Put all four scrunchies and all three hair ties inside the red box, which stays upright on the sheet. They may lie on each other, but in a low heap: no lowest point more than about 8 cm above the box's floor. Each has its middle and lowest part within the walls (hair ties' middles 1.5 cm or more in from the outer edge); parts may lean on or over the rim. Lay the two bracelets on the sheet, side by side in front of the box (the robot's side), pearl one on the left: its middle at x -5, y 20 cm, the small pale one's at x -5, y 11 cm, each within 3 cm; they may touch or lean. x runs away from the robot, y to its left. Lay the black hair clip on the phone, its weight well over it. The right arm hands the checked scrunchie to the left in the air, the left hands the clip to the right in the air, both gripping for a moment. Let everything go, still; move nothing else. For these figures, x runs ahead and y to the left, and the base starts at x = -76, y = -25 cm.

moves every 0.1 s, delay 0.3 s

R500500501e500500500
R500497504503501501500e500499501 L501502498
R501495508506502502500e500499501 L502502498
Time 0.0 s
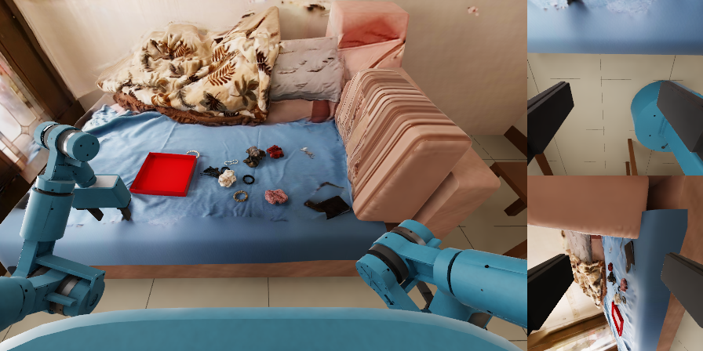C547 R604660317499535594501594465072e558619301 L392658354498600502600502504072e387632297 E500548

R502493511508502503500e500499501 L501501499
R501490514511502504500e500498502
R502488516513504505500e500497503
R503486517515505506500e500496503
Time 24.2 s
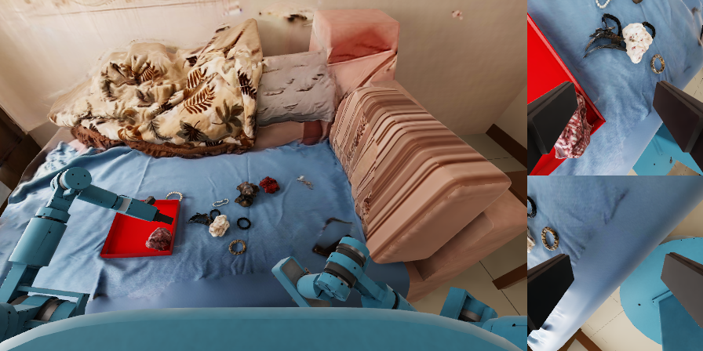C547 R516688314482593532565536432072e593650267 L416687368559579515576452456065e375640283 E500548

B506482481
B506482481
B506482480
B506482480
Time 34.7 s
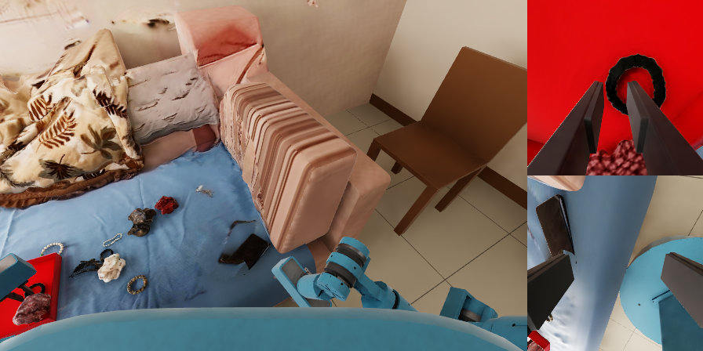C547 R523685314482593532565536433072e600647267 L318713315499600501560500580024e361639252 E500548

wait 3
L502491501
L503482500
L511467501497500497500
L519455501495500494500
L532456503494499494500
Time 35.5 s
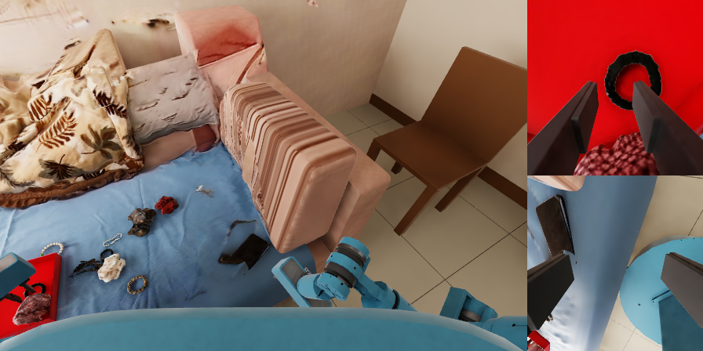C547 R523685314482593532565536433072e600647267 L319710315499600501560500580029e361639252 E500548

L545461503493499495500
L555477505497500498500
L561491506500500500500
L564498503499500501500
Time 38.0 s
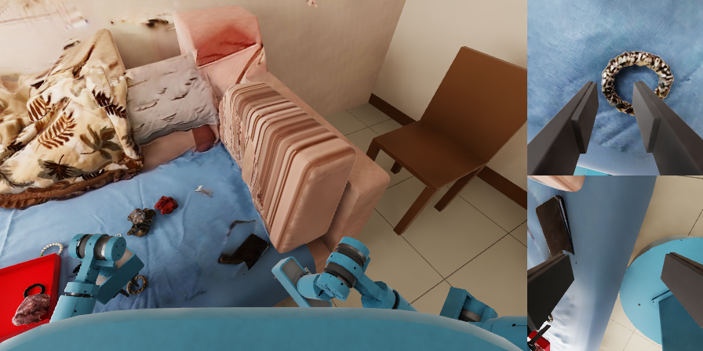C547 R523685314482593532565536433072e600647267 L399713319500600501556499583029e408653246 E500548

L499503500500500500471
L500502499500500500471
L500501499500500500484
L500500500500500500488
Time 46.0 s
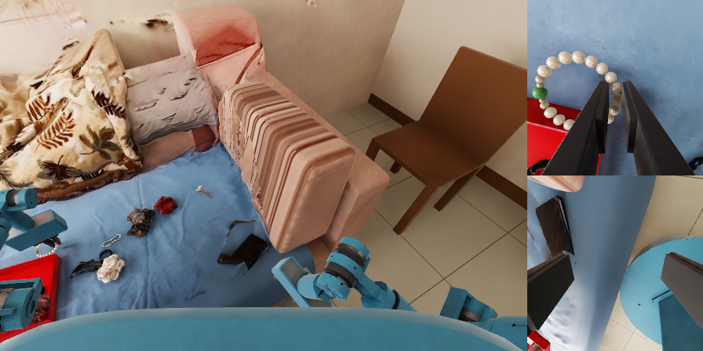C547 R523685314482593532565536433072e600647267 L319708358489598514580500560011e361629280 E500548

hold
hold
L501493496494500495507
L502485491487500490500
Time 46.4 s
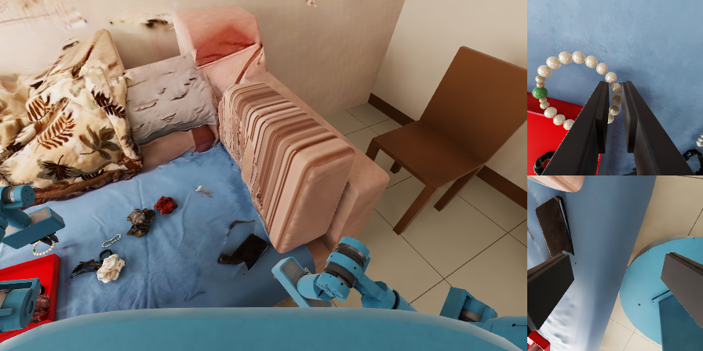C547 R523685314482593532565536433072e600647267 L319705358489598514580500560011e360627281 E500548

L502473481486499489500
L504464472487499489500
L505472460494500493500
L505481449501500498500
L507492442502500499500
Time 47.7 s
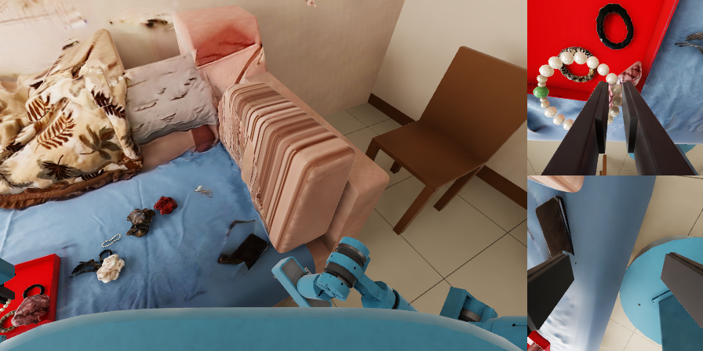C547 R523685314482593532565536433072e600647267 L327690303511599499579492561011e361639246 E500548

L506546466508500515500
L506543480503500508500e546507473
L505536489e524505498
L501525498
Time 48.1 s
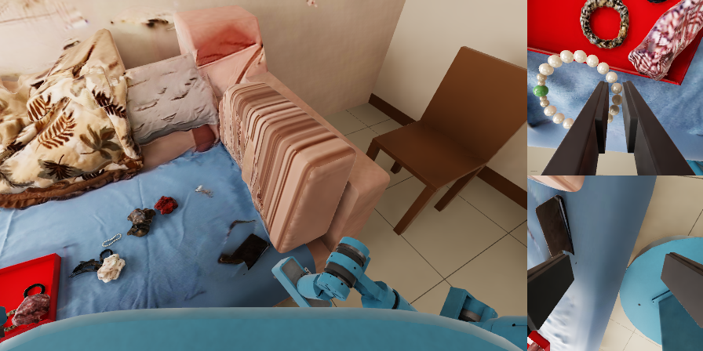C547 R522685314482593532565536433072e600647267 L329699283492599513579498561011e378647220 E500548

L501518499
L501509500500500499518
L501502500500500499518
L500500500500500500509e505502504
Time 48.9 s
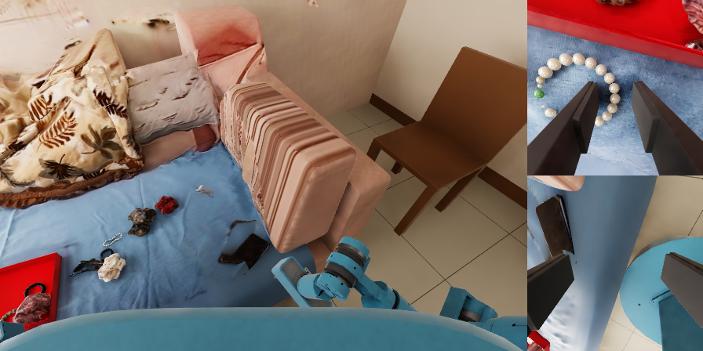C547 R523685314482593532565536433072e600647267 L330714279489598514580500560028e390649214 E500548

L501492500500500500540
L503484500500501500540
L507471506499505502531
L511461511498508504515
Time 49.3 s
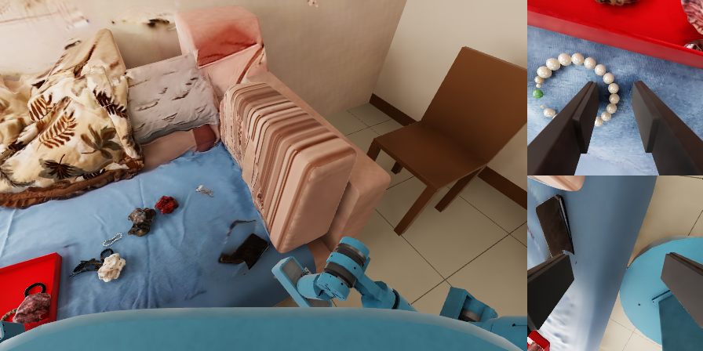C547 R523685314482593532565536433072e600647267 L330714279489598514580500560035e390649215 E500548

L518465527497512505500e501505525
L524471540496514505500e503507539
L527483550497513505500
L527495553497512504500
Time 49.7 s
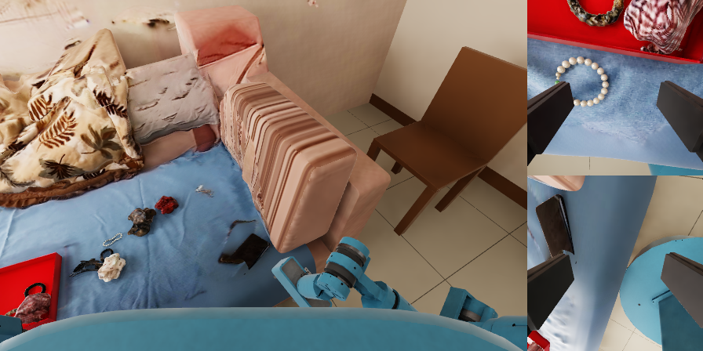C547 R523685314482593532565536433072e600647267 L334701282487598512585505553072e389649218 E500548

L530498552496513504500
L533498549495515505500
L538499546495515504500e515500540
L541500543495513504500e520499539
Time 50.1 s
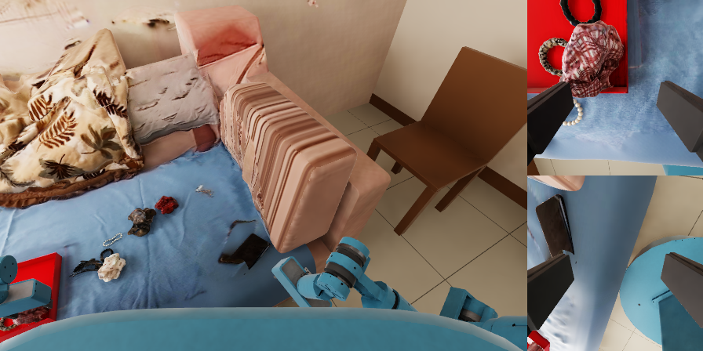C547 R523685314482593532565536433072e600647267 L345695303481598509593515534072e390651235 E500548

L545500541495512503500
L546499538496512503500
L543499532496510503500
L540499527496508502500
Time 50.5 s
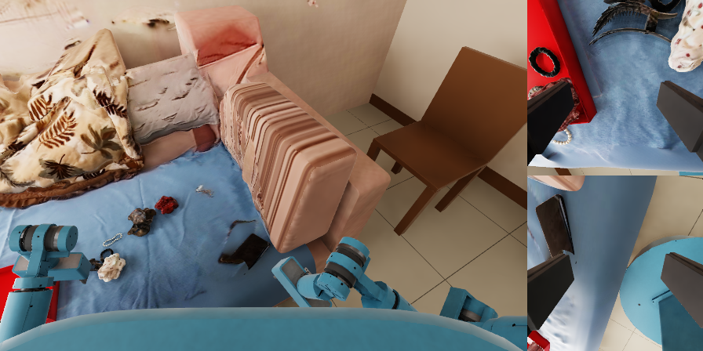C547 R523685314482593532565536433072e600647267 L362695322476597505596523513072e395651251 E500548

L529499520498506501500
L518499513499504501500
L509500505
L502500501
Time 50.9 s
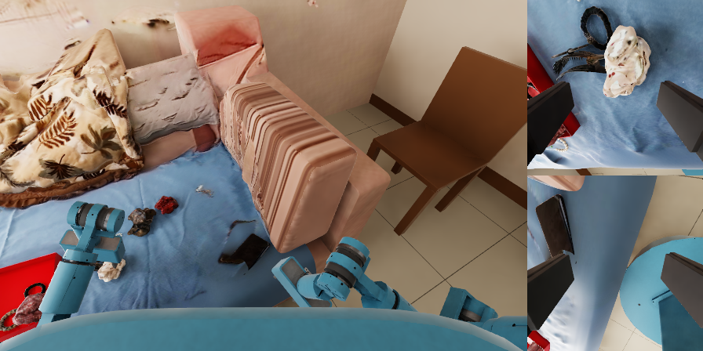C547 R523685314482593532565536433072e600647267 L379695335473596503596527498072e402649263 E500548

hold
hold
L497510500
L493519501
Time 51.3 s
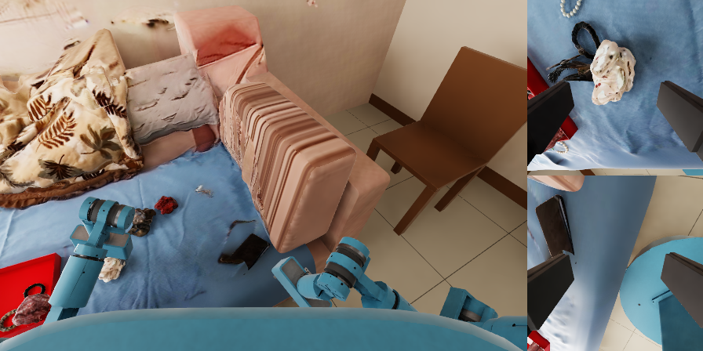C547 R523685314482593532565536433072e600647267 L382695337472596503596528495072e404649265 E500548

L491526499
L490531499
L492524498
L495516498
L498508500499500500460
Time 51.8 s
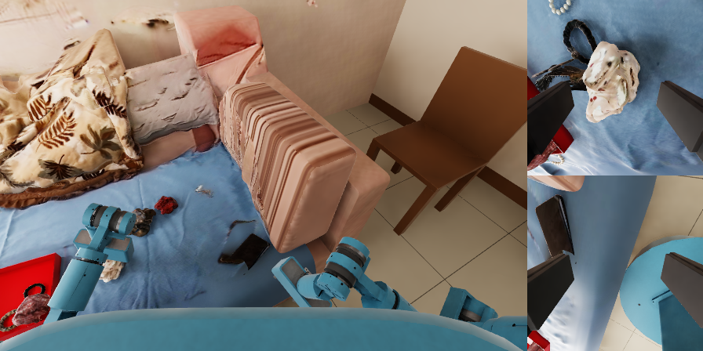C547 R523685314482593532565536433072e600647267 L380703338472596503596528495072e402649264 E500548

L499502499499500500460
L500500500500500500460
L500500500500500500460
L500500500500500500460
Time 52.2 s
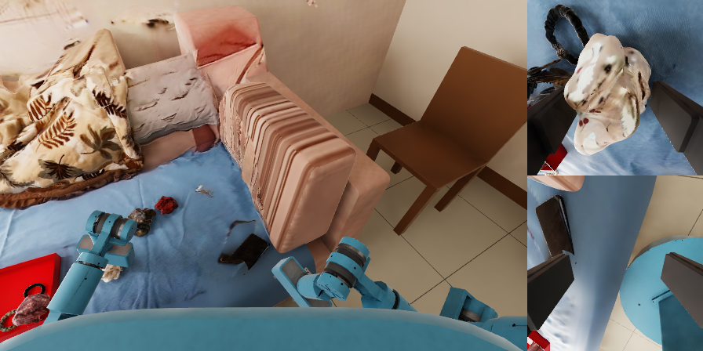C547 R523685314482593532565536433072e600647267 L378710338472596502596528495052e401650262 E500548

L500500500500500500460
L500495500
L500489500
L500481501
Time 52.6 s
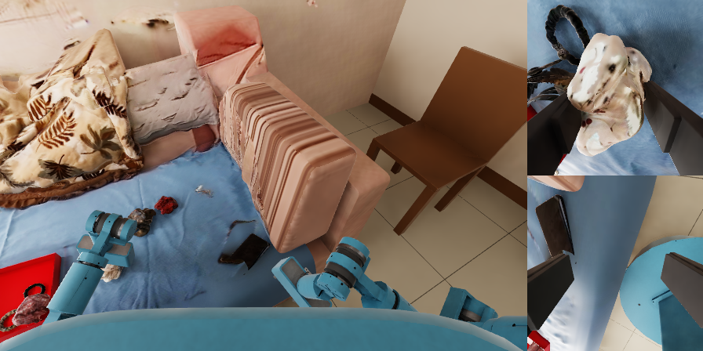C547 R523685314482593532565536433072e600647267 L378710338472596502596528495045e401649262 E500548

L500476501
L500480501
L500485501
L501493501
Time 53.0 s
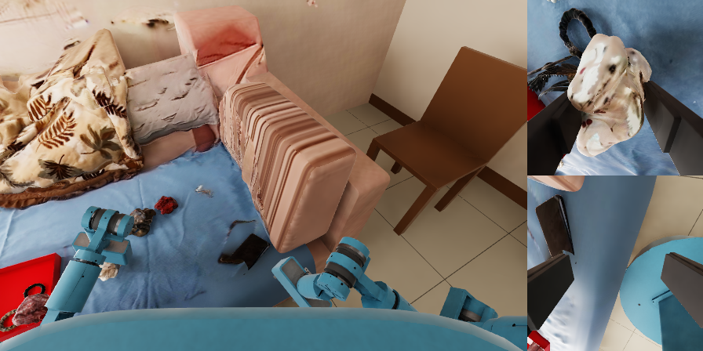C547 R523685314482593532565536433072e600647267 L378704337472596502596528495045e401649263 E500548

hold
hold
hold
L496492498
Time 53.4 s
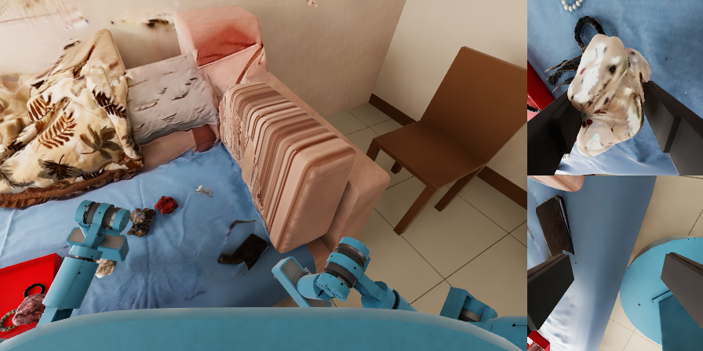C547 R523685314482593532565536433072e600647267 L378699337472596502596528495045e401649265 E500548

L493485496500499500490
L484475491500497500490
L474467485500496500490
L462473479501496500490
L453481474501496500490
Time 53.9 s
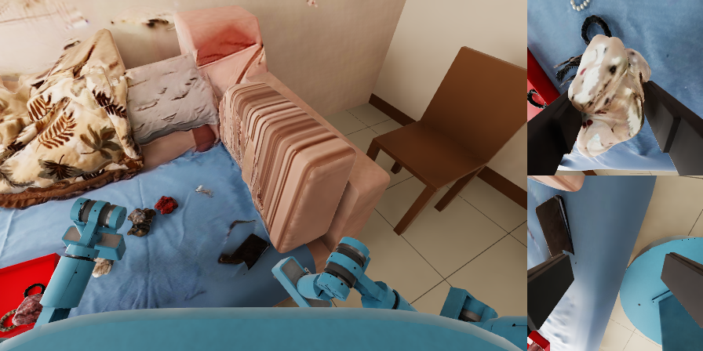C547 R523685314482593532565536433072e600647267 L376694336472596501596528496044e399648265 E500548

L449491471500495500490
L447498470500495501490
L448500468500496501490
L447500468500495500490
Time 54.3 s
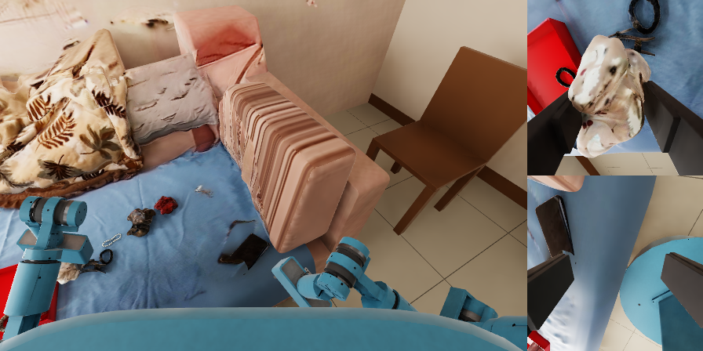C547 R523685314482593532565536433072e600647267 L359684326473596500596527502044e390648262 E500548

L447499468500495500490
L447499468500496500490
L447499468499496500490e480494483
L448499468499495501490e481493485
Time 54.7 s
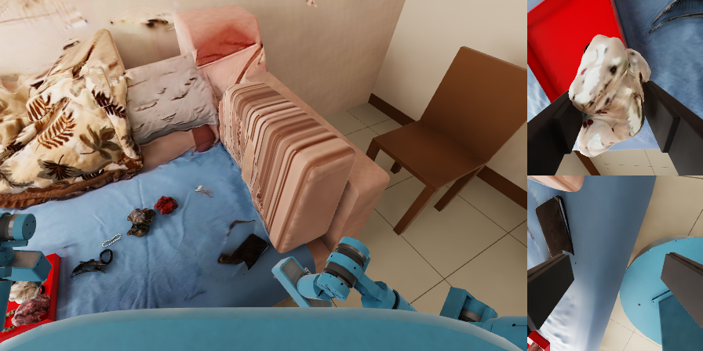C547 R523685314482593532565536433072e600647267 L336683312473596499596527508044e378647252 E500548

L449503469500495501490
L448506468500496500490
L460521475500496500490
L471537482500496501490
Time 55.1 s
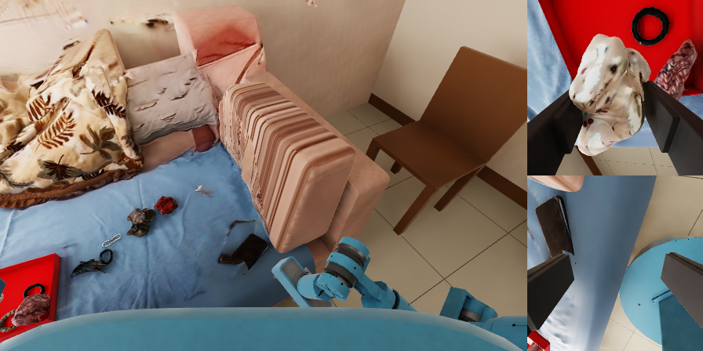C547 R523685314482593532565536433072e600647267 L314684299472596496595528514044e369644244 E500548

L486538489
L497533495
L500524498
L501517499
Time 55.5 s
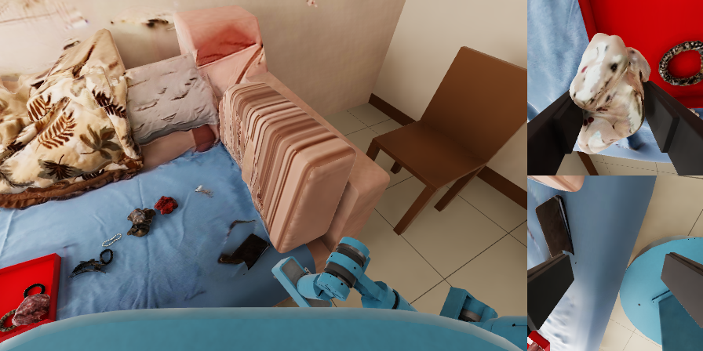C547 R523685314482593532565536433072e600647267 L297694290472596496594529520044e364642237 E500548

L501509500499499499528
L501502499499499499528
L500499500500500500523
L500500500501500500508
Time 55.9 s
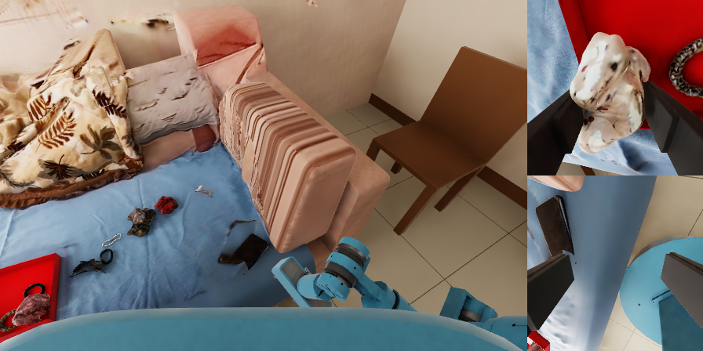C547 R523685314482593532565536433072e600647267 L297704289472596495594528520046e366643236 E500548

hold
hold
hold
hold
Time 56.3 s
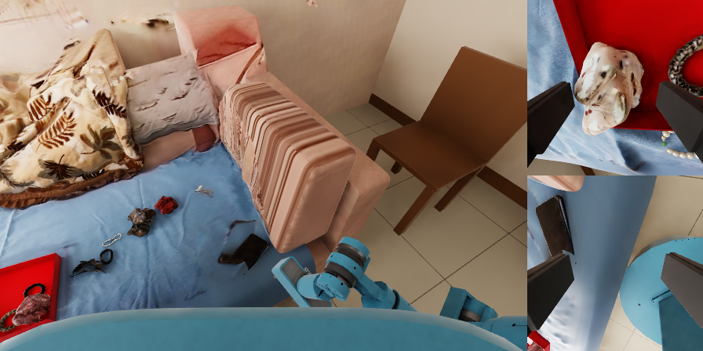C547 R523685314482593532565536433072e600647267 L297704289473596495594528520071e366643236 E500548

L502490501
L504481501
L511470507502497499485
L519461513503494498485
L532474527509482492495
L541491539515470487500
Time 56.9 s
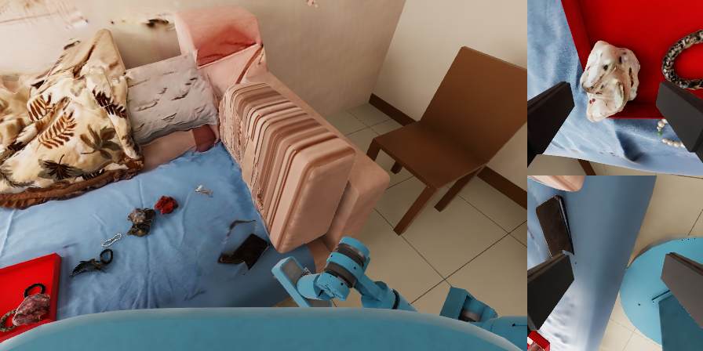C547 R523685314482593532565536433072e600647267 L299699289473596495594527521066e366643238 E500548

L547498544514467485500
L548500544512467483500
L548500545510467482500
L548499545508468481500
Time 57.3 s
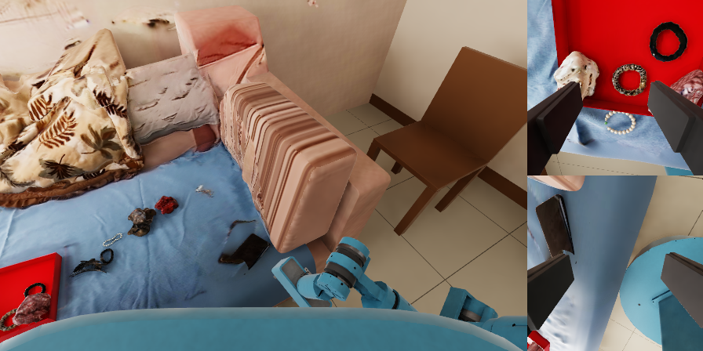C547 R523685314482593532565536433072e600647267 L314689301487599503584509554056e373644252 E500548

L547503543506469480500
L547508542505468479500
L539516534503471480500
L529523526501474480500
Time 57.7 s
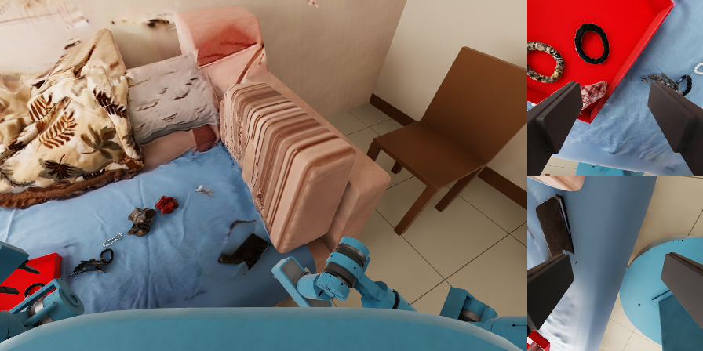C547 R523685314482593532565536433072e600647267 L334690320510598516544481588056e387642272 E500548

L518520516500482485500
L510516508499489490500
L504508503499495495500
Le499502497
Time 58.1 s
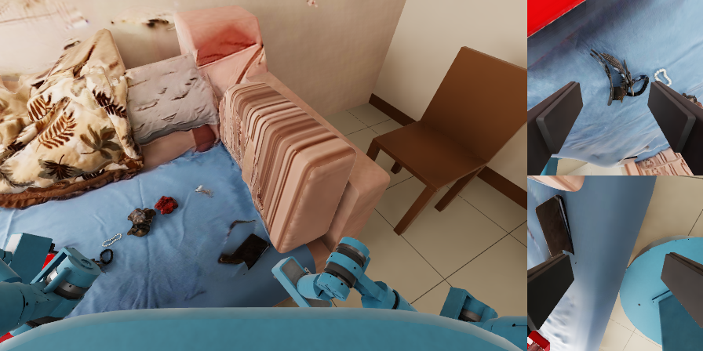C547 R523685314482593532565536433072e600647267 L349698333529591528497471596056e395637284 E500548

hold
hold
hold
hold
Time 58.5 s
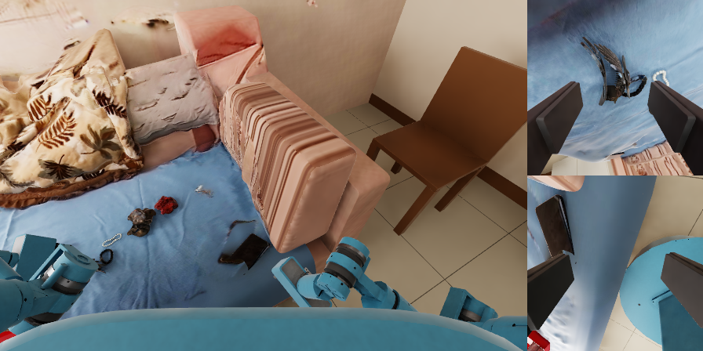C547 R523685314482593532565536433072e600647267 L351701334534589530488472595056e395637285 E500548

L502505502500496501500
L504509503501492501500
L508517505501493500500
L509523507500494499500
L508519506500497499500
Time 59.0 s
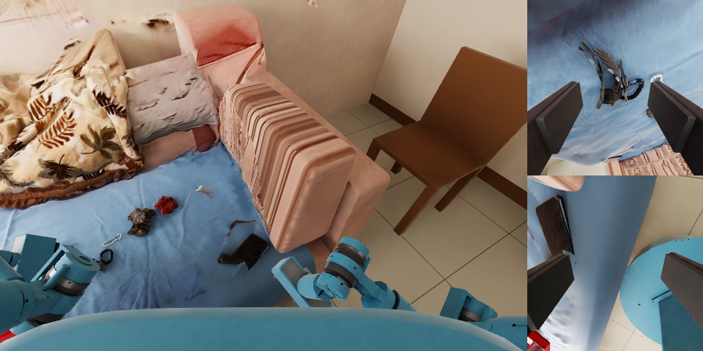C547 R523685314482593532565536433072e600647267 L350702335531589532484471595056e396637284 E500548

L505514504
L504510503
L503507502
L502505502
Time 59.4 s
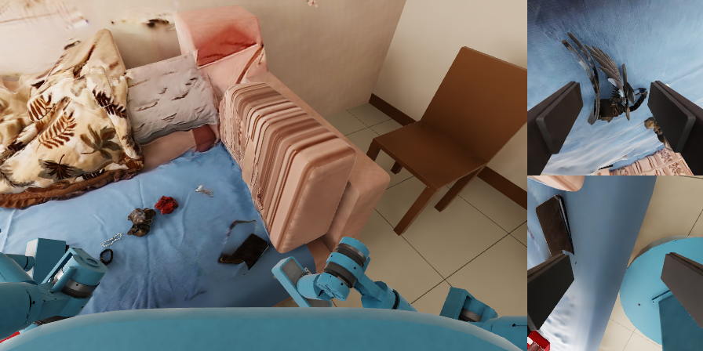C547 R523685314482593532565536433072e600647267 L353710338529589535477471593056e400638283 E500548

L502504502
L501503501500500500460
L501501500500500500460
L501500500500500500460
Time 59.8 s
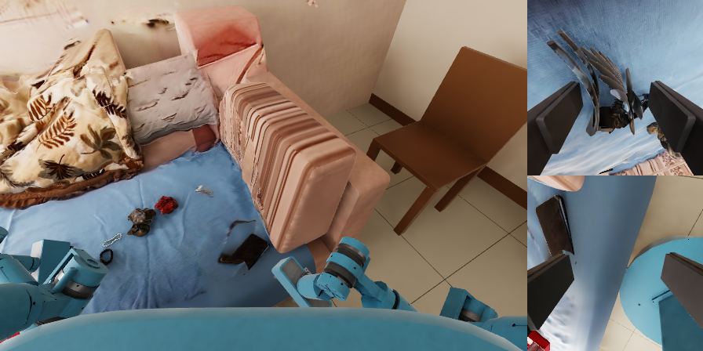C547 R523685314482593532565536433072e600647267 L354713339529589535477471593056e401638283 E500548

L500500500500500500468
L500495500500500500468
L500490500500500500468
L500482500
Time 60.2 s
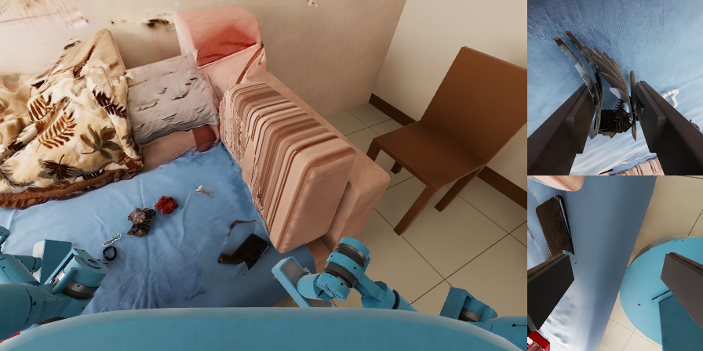C547 R523685314482593532565536433072e600647267 L354713339529589535477471593033e401638283 E500548

L500475500
L500480501
L500486501
L500493501
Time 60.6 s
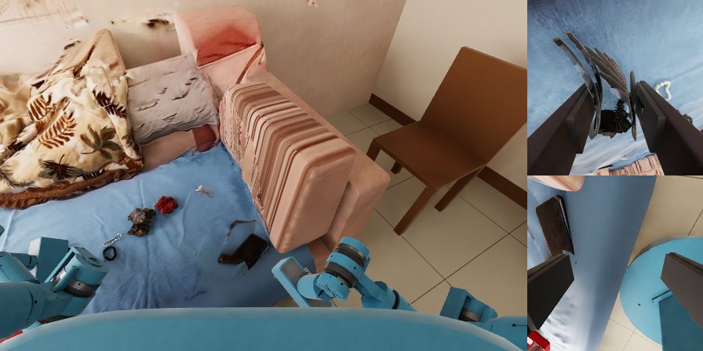C547 R523685314482593532565536433072e600647267 L354707339529589535477471593033e402638284 E500548

hold
hold
hold
R495497505502496499486 L508497502500501500490
